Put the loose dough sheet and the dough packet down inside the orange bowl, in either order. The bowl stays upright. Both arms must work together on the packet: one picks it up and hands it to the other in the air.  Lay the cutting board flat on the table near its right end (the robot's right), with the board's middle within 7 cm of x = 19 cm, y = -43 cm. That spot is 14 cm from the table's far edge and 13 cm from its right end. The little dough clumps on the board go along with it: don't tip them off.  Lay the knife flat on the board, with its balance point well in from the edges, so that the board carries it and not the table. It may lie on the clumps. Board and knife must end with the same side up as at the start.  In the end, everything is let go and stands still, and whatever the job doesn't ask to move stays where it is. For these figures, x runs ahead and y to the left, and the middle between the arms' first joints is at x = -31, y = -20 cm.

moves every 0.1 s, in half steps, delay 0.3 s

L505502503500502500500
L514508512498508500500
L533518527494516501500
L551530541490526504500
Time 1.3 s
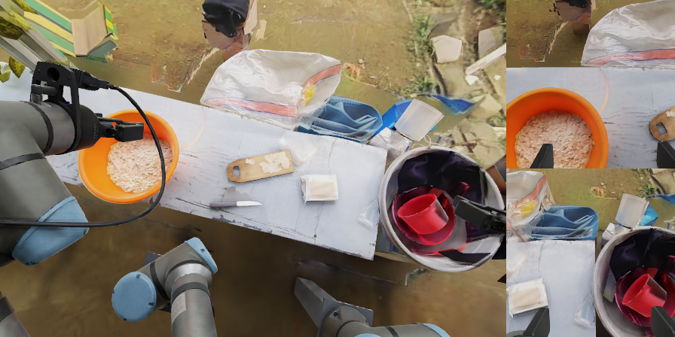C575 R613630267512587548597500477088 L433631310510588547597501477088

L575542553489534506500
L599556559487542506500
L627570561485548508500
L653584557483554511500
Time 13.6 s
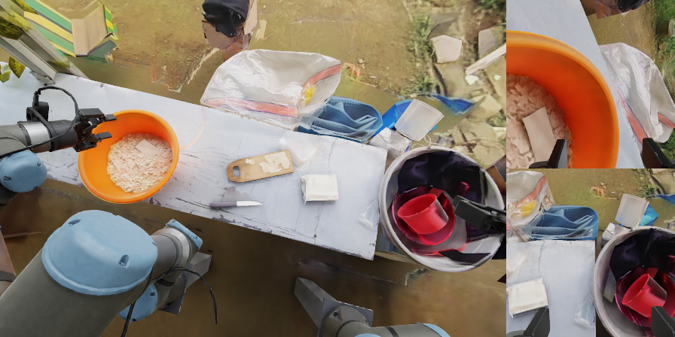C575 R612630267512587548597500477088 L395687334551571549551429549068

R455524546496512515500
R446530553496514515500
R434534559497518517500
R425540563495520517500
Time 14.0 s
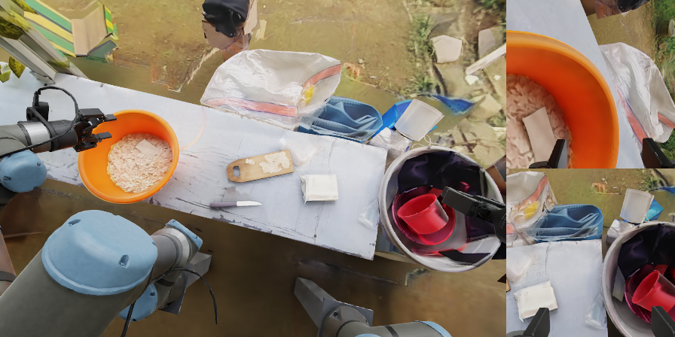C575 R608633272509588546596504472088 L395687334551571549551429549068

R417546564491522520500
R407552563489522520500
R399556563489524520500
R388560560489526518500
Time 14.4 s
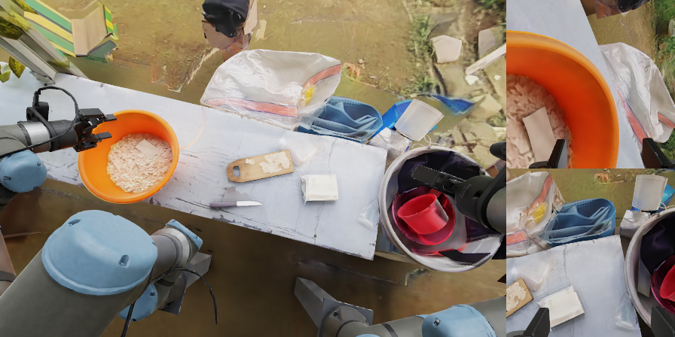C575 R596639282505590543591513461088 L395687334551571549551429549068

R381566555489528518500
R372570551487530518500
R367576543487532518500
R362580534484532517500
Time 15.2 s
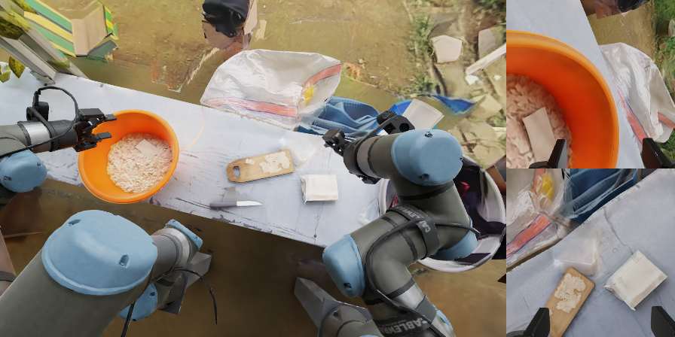C575 R554663301496596528567523430088 L395687334551571549551429549068

R359590490485534506500
R363592481485532504500
R368592472485532504500
R377590465486530502500
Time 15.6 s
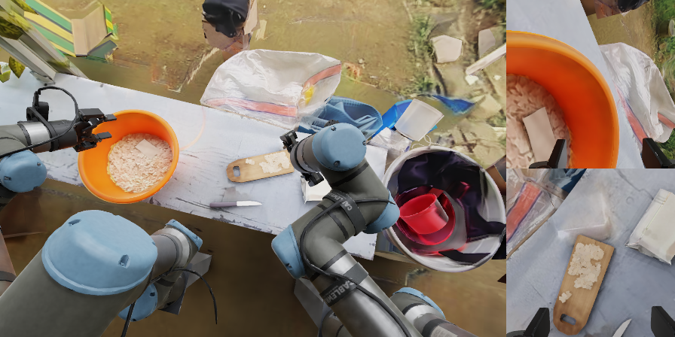C575 R529679302495598519549519415088 L395687334551571549551429549068

R384586460486530502500
R392584456488528500500
R401580453488528500500
R409576452489526498500
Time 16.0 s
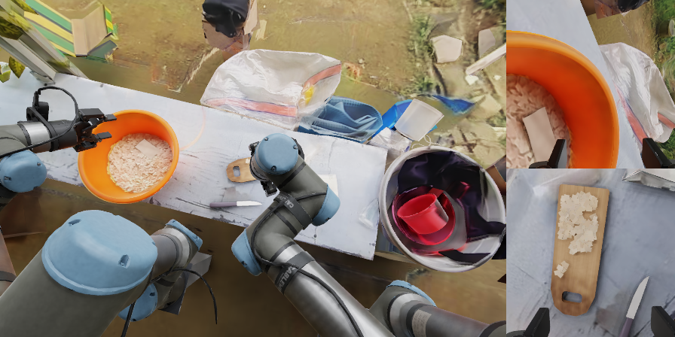C575 R506695297495599511531512406088 L395687334551571549551429549068

R419570452491524497500
R430564454493520497500
R443554458493518497500
R454548463495516497500
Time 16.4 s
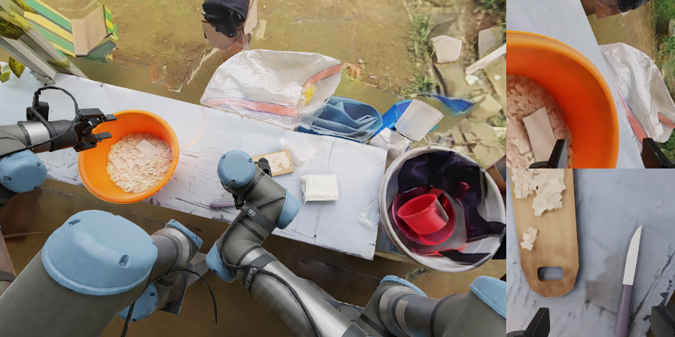C575 R488709288497600504515505401088 L395687334551571549551429549068

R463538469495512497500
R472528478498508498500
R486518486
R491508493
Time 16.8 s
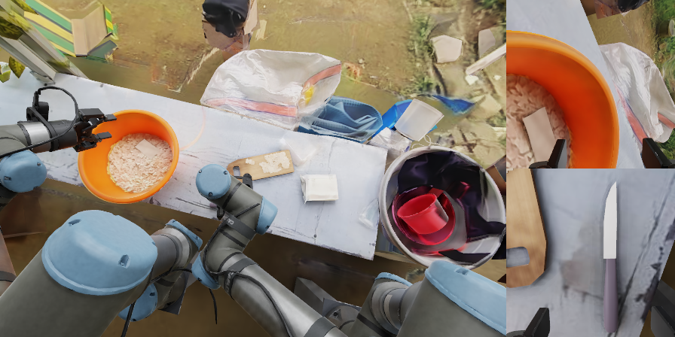C575 R478719281500600501503501400088 L395687334551571549551429549068

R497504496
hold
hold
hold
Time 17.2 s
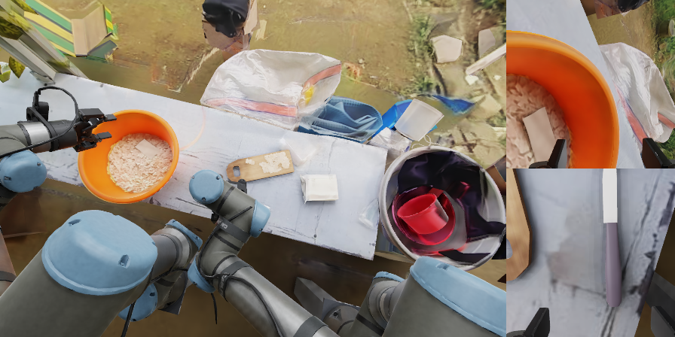C575 R475721279500600500501500400088 L395687334551571549551429549068

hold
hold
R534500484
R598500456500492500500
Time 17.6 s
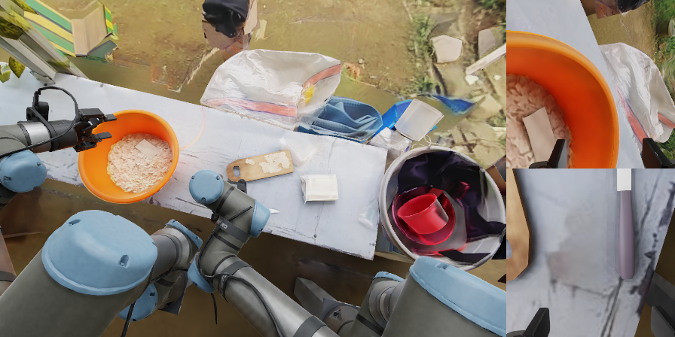C575 R475722279500600500501500400088 L395687334551571549551429549068

R625498444500490500500
R583496464500492502500
R525496490
R500496502
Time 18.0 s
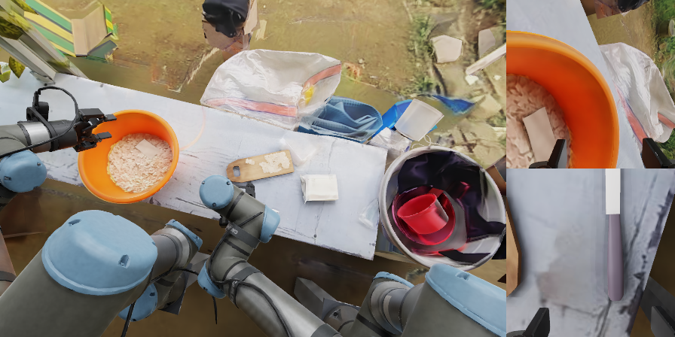C575 R485722274501600500503500400088 L395687334551571549551429549068

hold
hold
hold
hold
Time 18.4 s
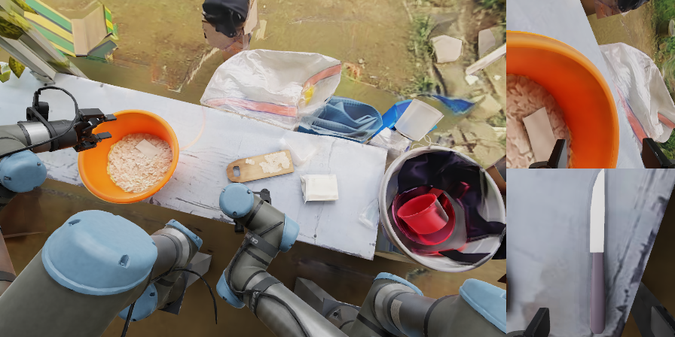C575 R492722271500600500505500400088 L395687334551571549551429549068

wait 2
R502510500500500500460
R502518500500500500460
R502528500500500500460
R502530500500500498461
R502530500500500498476
R502528500500500500487
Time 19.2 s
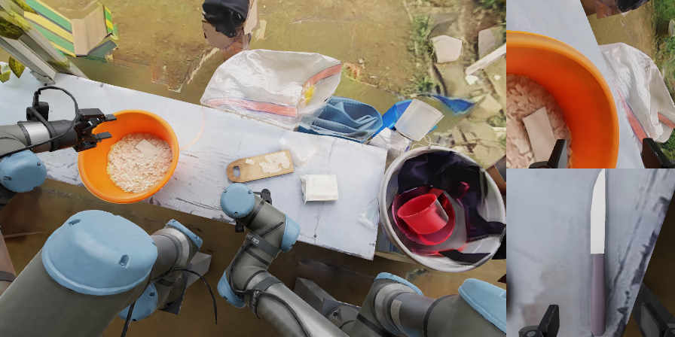C575 R492723271500600500505500400066 L395687334551571549551429549068

R500526498
R500526498
R500520500
R500518500
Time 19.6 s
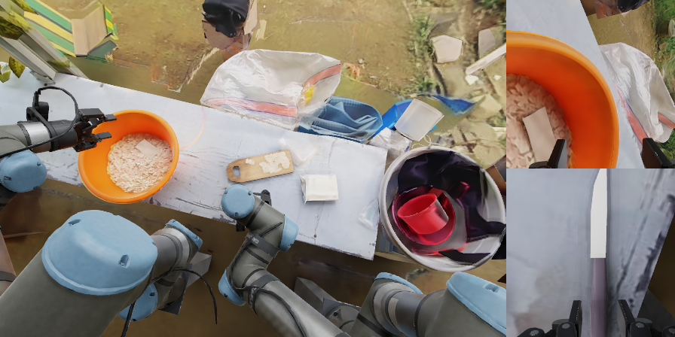C575 R492728271500600500505500400035 L395687334551571549551429549068

R500510500500500498466
R502506498500500498466
R502502500500500498466
R500502500500500500480
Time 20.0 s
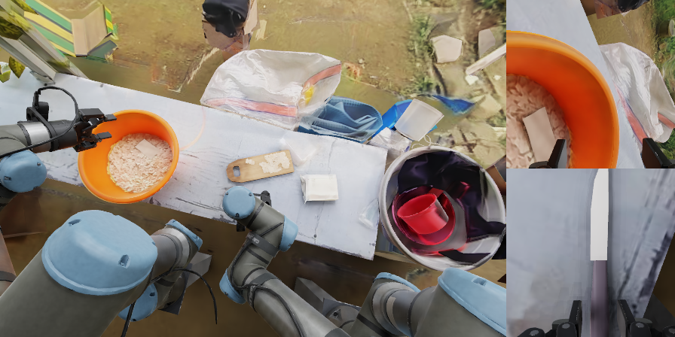C575 R492731271500600500505500400035 L395687334551571549551429549068

R500502500500500500483
R500502500500500500483
R500484500500500500483
R500468500
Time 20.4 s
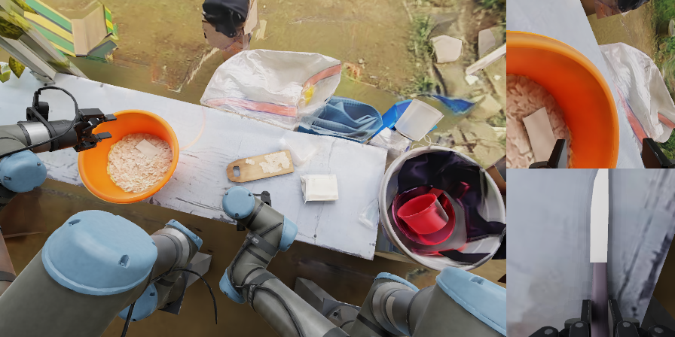C575 R493731271500600500505500400018 L395687334551571549551429549068

R498432500500498500490
R498412500500494500490
R496430501500486502490
R496466501500478502490
R496496501500484500490
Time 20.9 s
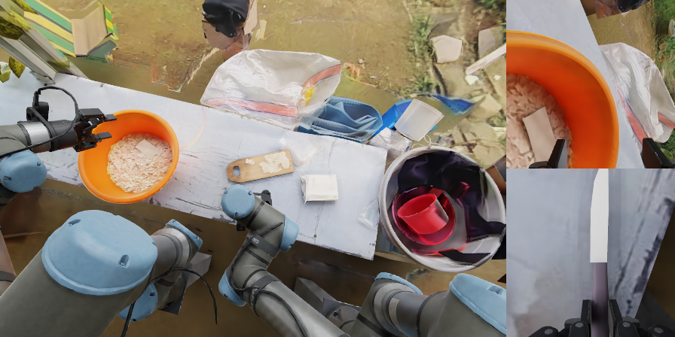C575 R493724271501600500506500400018 L395687334551571549551429549068

R498498500500492500490
hold
hold
hold
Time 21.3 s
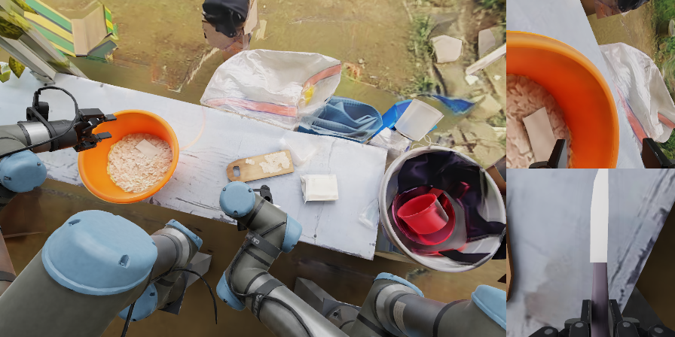C575 R493718271500600500516500401018 L395687334551571549551429549068

hold
R506502550
R533506657
R577516757
R567516694
R563518632
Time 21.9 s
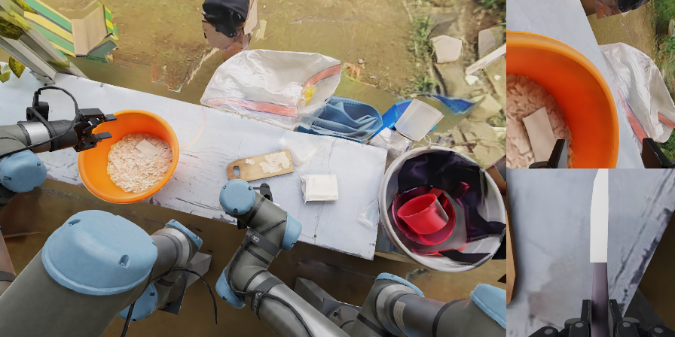C575 R493718276500600500516500401018 L395687334551571549551429549068

R526508547
R521506541
hold
hold
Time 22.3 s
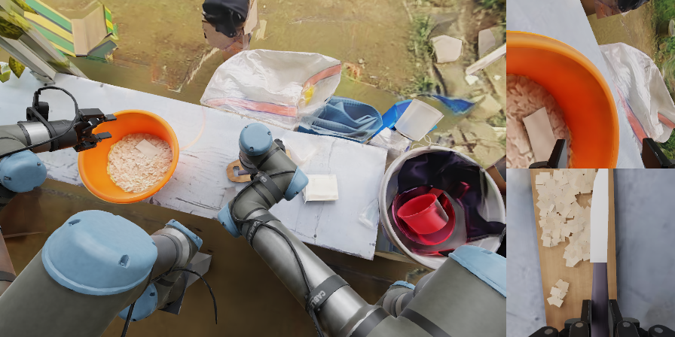C575 R504720308500600500516500401018 L395687334551571549551429549068

hold
R499512496500498500490
R501520494500494500490
R501528492500492500490
R501530494500492500490
R499528496
R502526498
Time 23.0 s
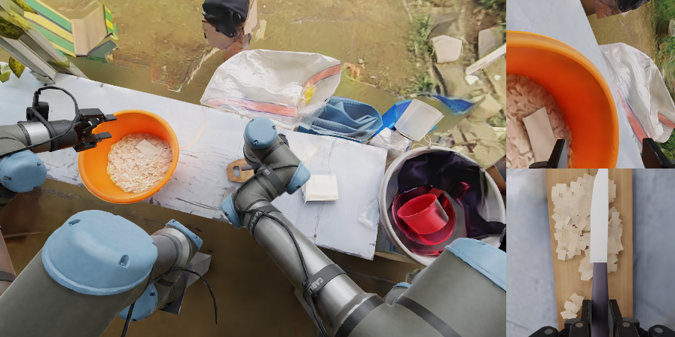C575 R505722310500600500518500402018 L395687334551571549551429549068

R500520498
R502518498
R500510500500500500517
R502504500500500500517
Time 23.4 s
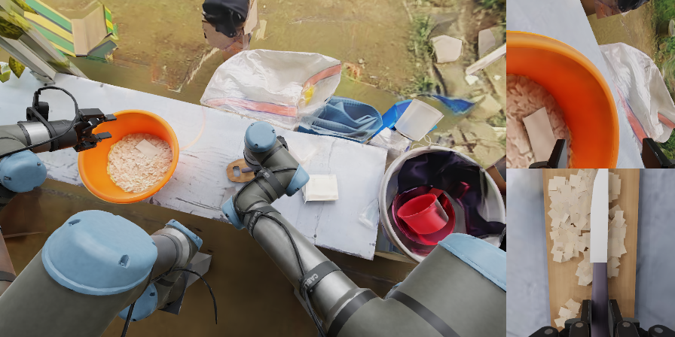C575 R505727309500600500520500402018 L395687334551571549551429549068

R502502500500500500517
R502502500500500500510
R502482500
R502462500
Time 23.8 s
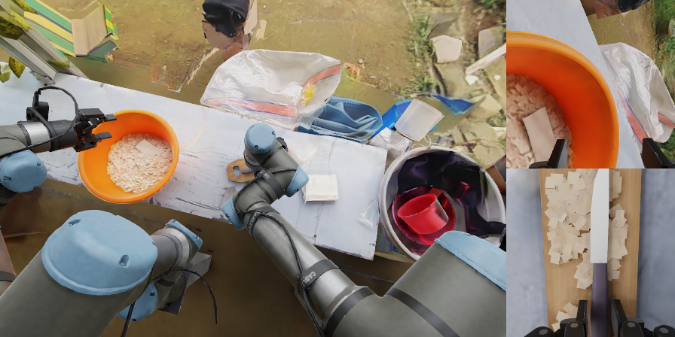C575 R505729309500600500520500402029 L395687334551571549551429549068

R514444496501486496540
R525440494501472494540
R541446491503458491540
R543452491503456493540
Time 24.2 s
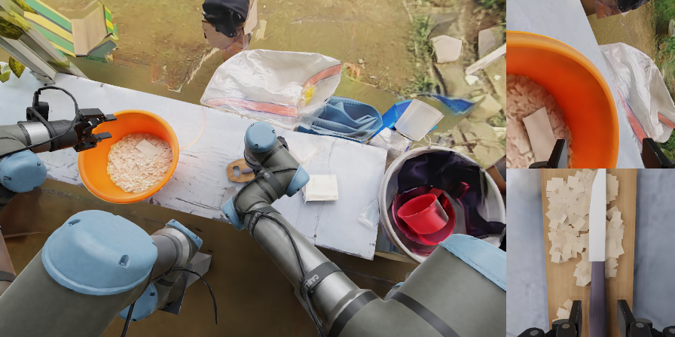C575 R506725309500600500521500402035 L395687334551571549551429549068

R547458491505456493530
R547460489505456493519
R547460489505456493507
R549460488505454493500
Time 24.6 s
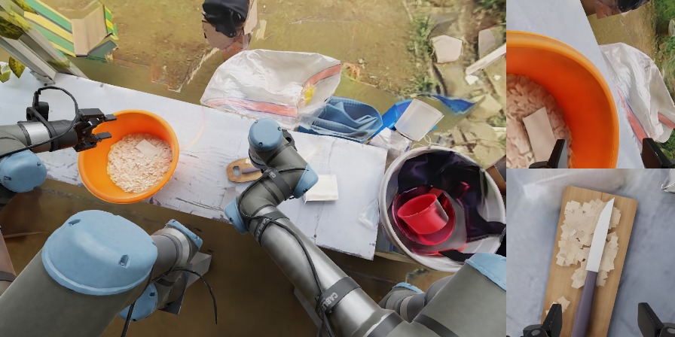C575 R512716307504600502544500410075 L395687334551571549551429549068

R549460488507454493500
R549460488507454493500
R547460489507456495500
R545460489507456495500
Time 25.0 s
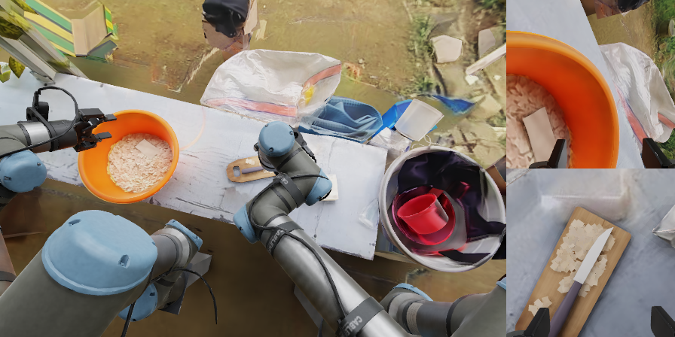C575 R520709305507600506567500426088 L395687334551571549551429549068

R547462489508456497500
R547462491510454496500
R547460491510454496500
R545460489510454496500
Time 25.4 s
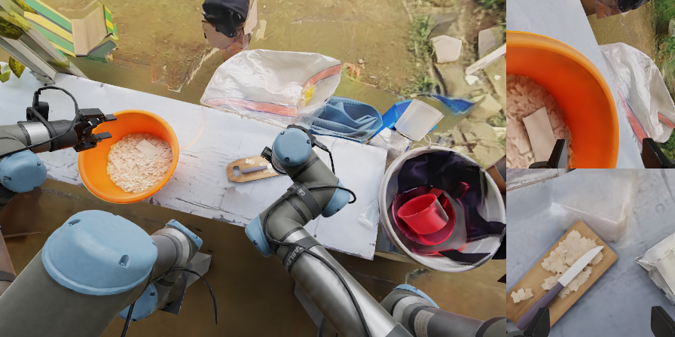C575 R528702303508599513585500448088 L395687334551571549551429549068

R539466490508462497500
R535472492506468499500
R520484497502440489500
R510492498499408480500
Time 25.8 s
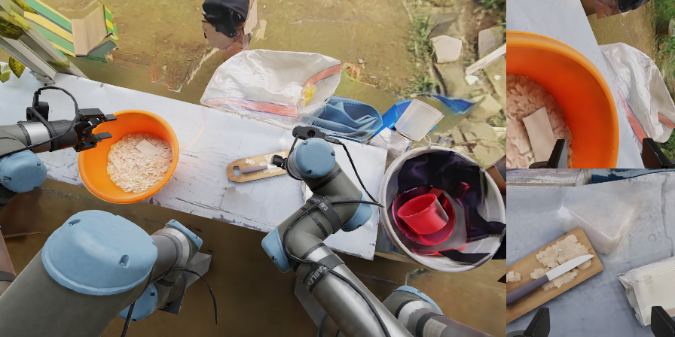C575 R536696301505598520596500474088 L395687334551571549551429549068

R500500500496384472500
R500498500496384472500
R500498502496384472500
R502500500496384472500
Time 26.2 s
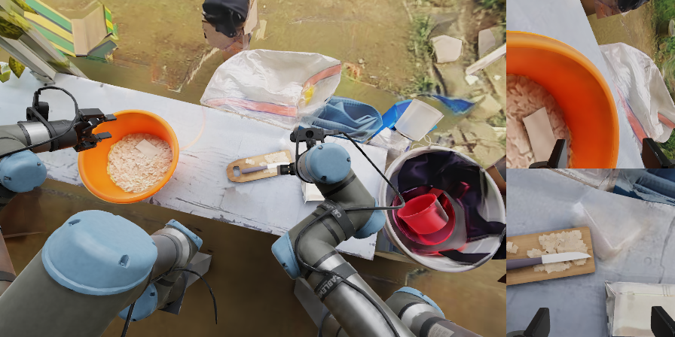C575 R539693300504597523598493516088 L395687334551571549551429549068

R500500500496384472500
R500500500496384472500
R500498500497426482500
R502500500499468492500
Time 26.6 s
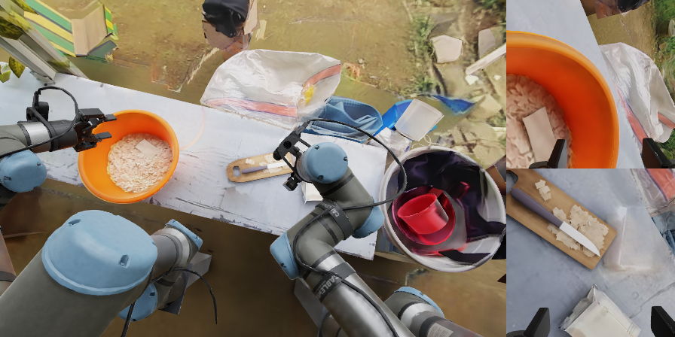C575 R539693300504597523560480577088 L395687334551571549551429549068

hold
hold
hold
hold
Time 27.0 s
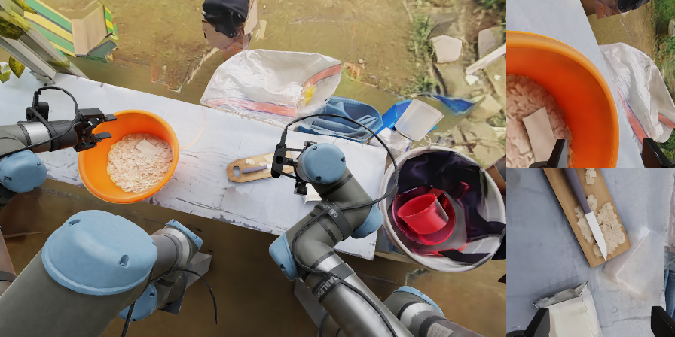C575 R539693300504597522522477595088 L395687334551571549551429549068

R512510500496498503500
R540538498489498510500
R580576491479496520500
R615606482475494532500
R633614471476492542500
R637606460484494551500
R628588453494496554500
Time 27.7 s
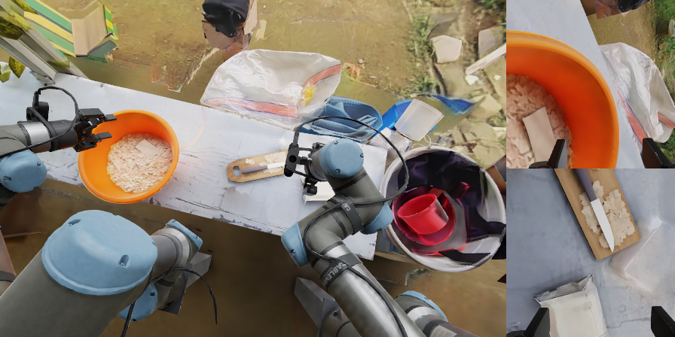C575 R548701299496599515522486597088 L395687334551571549551429549068

R612566454504498552500
R587544460509500541500
R554524473508500527500
R524510486504500512500
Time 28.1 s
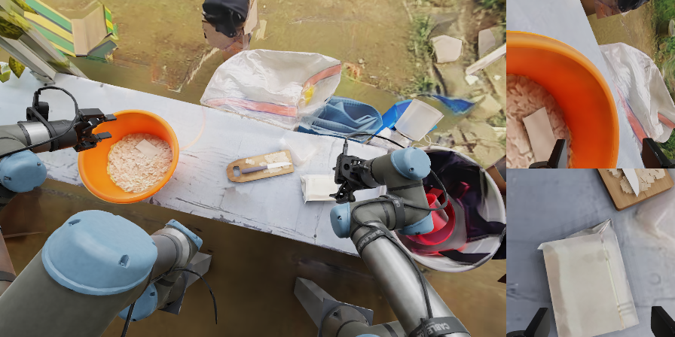C575 R571719293465594506520501598088 L395687334551571549551429549068

R507504495
hold
hold
hold
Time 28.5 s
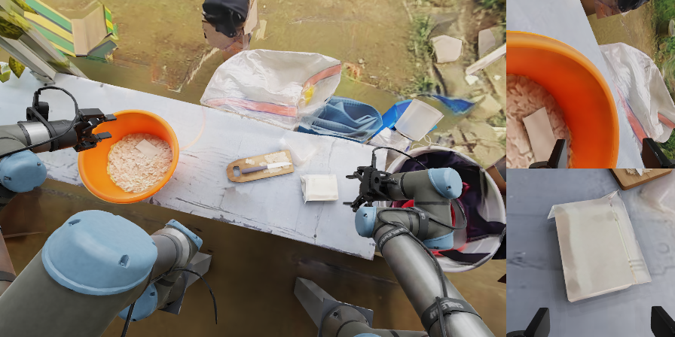C575 R581723288451587510520500598088 L395687334551571549551429549068

L512492496
L525482492
L554464483
L572452479
L589440472
L593436471
L598434468
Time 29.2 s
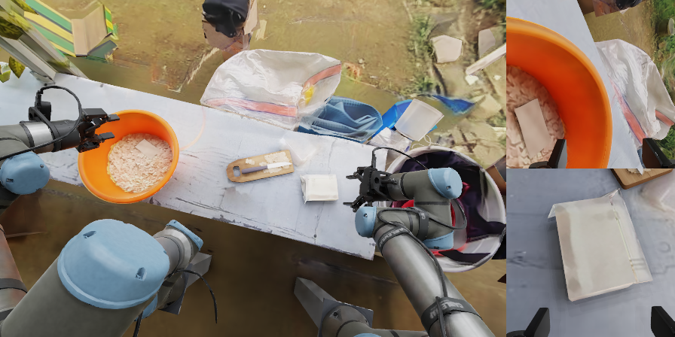C575 R581723288451587510520500598088 L401683332551571548551429549068

L599434470
L597434471
L597434471
L596436469
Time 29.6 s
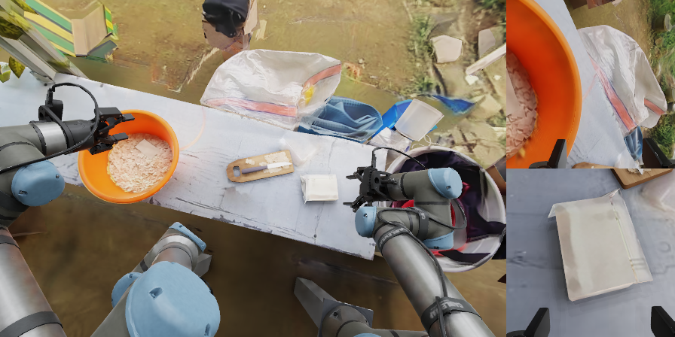C575 R581723288451587510520500598088 L418672326551571549551429549068

L598436468
L597436471
L597434471
L581442475
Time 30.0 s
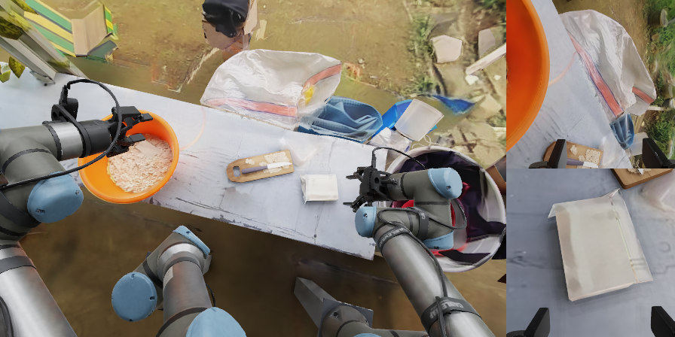C575 R581723288451587510520500598088 L435660321551571548551429550068

L568452479
L537474488
L515488496
hold
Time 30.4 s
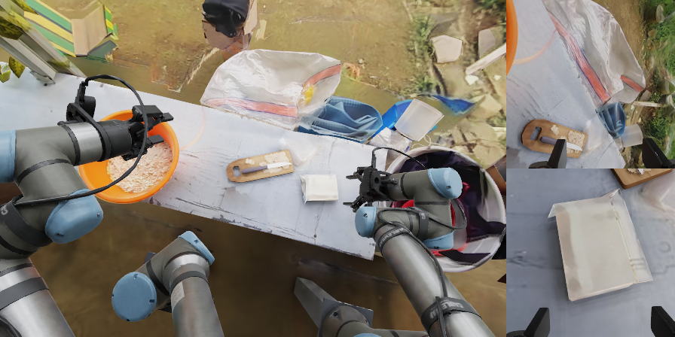C575 R581723288451587510520500598088 L451650316551571548551429549068

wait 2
R494508501
R490518502
R486526502500498500500
R486526500
R484526501
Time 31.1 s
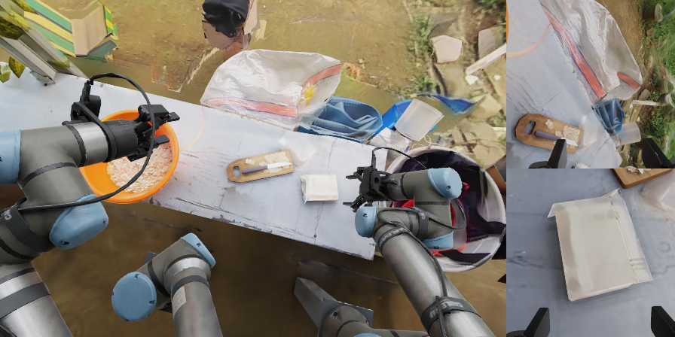C575 R581724288451587510520500598088 L455647315551571549551429549068

R484526501
R484524503
R486522502
R488516502
